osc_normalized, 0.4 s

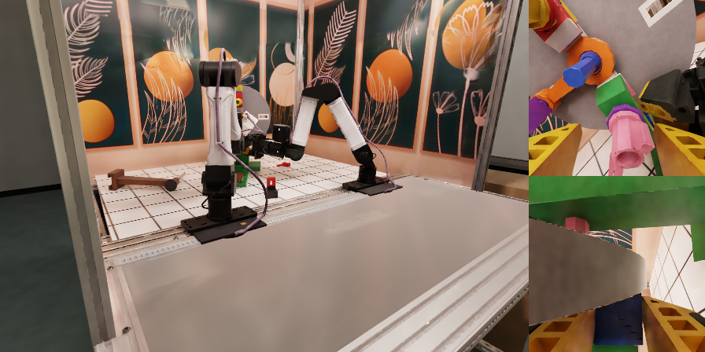R 403 -2 139, 92 39 8, 5 8 -100, 36. L 357 51 187, 84 -55 4, -42 -69 -59, 61. Camera -667 608 328, 80 -54 -26, -55 -83 0

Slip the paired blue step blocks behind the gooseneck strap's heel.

[0.000, 0.000, 0.000, 0.000, 0.000, 0.000, 0.45, -0.004, -0.005, -0.002, -0.352, 0.229, -0.011, -0.34]
